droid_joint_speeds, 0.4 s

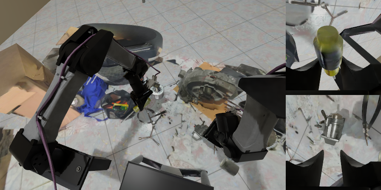R joints 23 158 41 56 7 43, 277 -187 144, 49 8 -87, -30 -92 -25, 33. L joints -14 162 99 -43 27 27, 318 169 196, -35 -38 -86, -50 -70 51, 34. Camera 83 -15 821, 43 27 -86, 29 -94 -15

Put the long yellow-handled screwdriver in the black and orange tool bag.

[-0.19, 0.26, 0.23, 0.05, 0.21, -0.21, 0.62, 0.02, -0.09, -0.08, 0.02, -0.21, 0.32, 1.00]
